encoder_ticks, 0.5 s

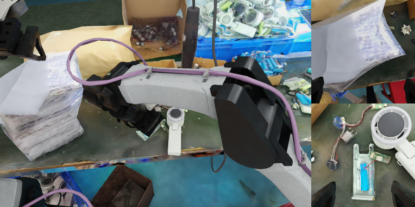R joints 64 140 121 -70 32 104, 288 82 86, 49 -21 -85, -60 -79 -15, 63. L joints 12 75 90 -80 6 12, 272 353 314, 45 0 -89, -2 -100 -1, 90. Camera -81 4 569, 66 10 -75, 9 -99 -4
2778,3636,3423,1254,2414,3226,63,2188,2896,3076,1141,2112,2186,90

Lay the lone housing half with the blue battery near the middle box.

2789,3709,3516,1182,2444,3258,62,2188,2896,3076,1141,2112,2186,90
